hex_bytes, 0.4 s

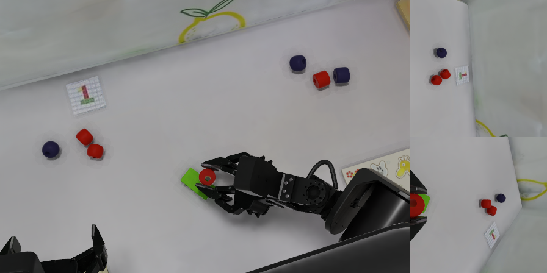R 5 867 99, -79 57 21, 26 0 97, 28. L -215 755 12, -11 60 79, 99 0 14, 107. Camera 928, 0 98 19, 100 0 0

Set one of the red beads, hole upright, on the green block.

7FE79187680B7F17F2FFF800800800800800800000
